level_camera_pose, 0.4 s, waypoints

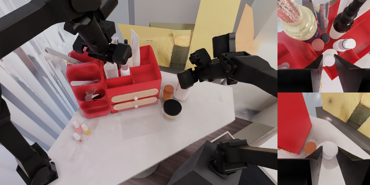R 207 417 434, -34 71 61, 88 0 48, 21. L -109 325 414, 14 92 36, 93 0 -37, 20. Camera 571, 0 78 63, 100 0 0
R552604359466571561588500548021 L473581354514592536593500463020

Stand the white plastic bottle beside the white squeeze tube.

R552604359493571570600502508009 L471575349524588541588498452040
